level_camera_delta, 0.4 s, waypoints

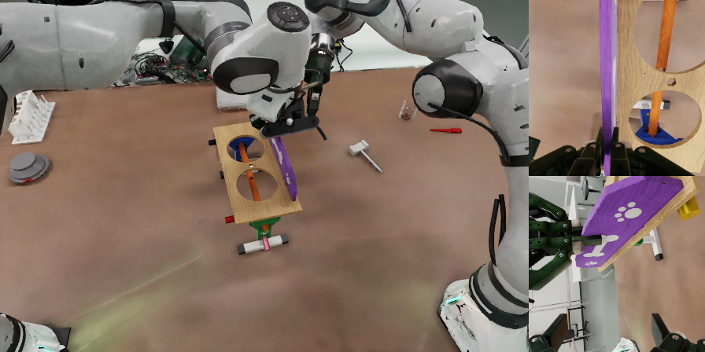R 123 601 666, -14 40 -91, 3 92 40, 88. L 24 600 614, -6 96 26, -96 2 -28, 9. Camera 857, 0 79 62, 100 0 0

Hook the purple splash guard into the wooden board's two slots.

R500500500 L506501481498500500491
